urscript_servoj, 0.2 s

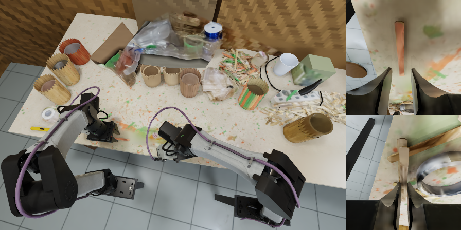R joints 63 117 86 -60 0 -48, 184 -8 30, 0 -2 -100, 93 36 -1, 9. L joints 18 81 44 -54 0 -74, 197 338 30, -2 -1 -100, 100 3 -2, 29. Camera 38 53 747, 39 6 -92, 15 -99 0
servoj([1.1035, 2.0419, 1.4939, -1.0391, 0.0045, -0.8351]) # right
rq_move(229) # right
servoj([0.3091, 1.4221, 0.7684, -0.9410, 0.0029, -1.2868]) # left
rq_move(169) # left

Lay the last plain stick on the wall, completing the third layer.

servoj([1.1130, 2.0465, 1.4821, -1.0130, -0.0034, -0.8083]) # right
rq_move(255) # right
servoj([0.3229, 1.4263, 0.7121, -0.8573, 0.0035, -1.2904]) # left
rq_move(166) # left
